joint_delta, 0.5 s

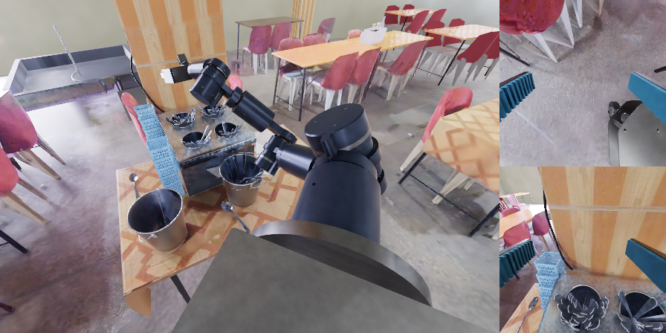R joints 148 -53 68 83 7 -66 -143, 701 -717 480, 88 -40 -27, -42 -91 -4, 92. L joints -44 -90 115 -142 26 67 -16, 334 420 35, 53 0 -85, 0 -100 0, 92. Torso joints 555. Base. Head -67 42. Camera 104 -71 765, 31 -67 -67, -91 -41 -1

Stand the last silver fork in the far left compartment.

R495503500515501490502499 L500500500500500500500499 B500500500
